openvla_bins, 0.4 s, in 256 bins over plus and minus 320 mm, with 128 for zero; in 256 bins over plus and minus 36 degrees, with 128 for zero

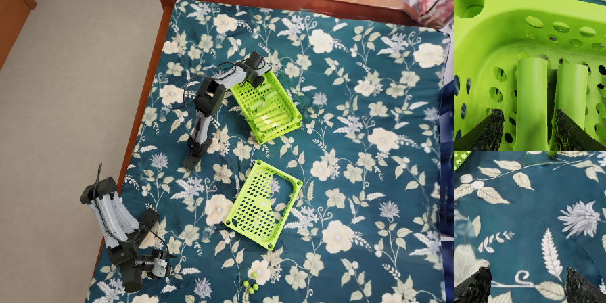R -224 466 1020, 76 30 58, -14 94 -30, 55. L 170 -381 1322, 44 -6 89, 60 76 -25, 40. Camera 1265, 0 -29 -96

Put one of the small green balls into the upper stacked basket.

128 128 128 128 128 128 150 127 124 112 128 129 128 142
